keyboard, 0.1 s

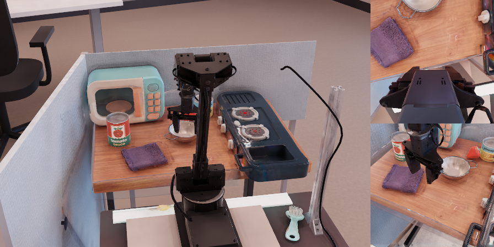R 4 574 980, -1 100 6, 99 1 -11, 40. Camera 696, 0 50 87, 100 0 0

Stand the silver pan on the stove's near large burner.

> d1 f4 w7 i2 q7 l2 x14
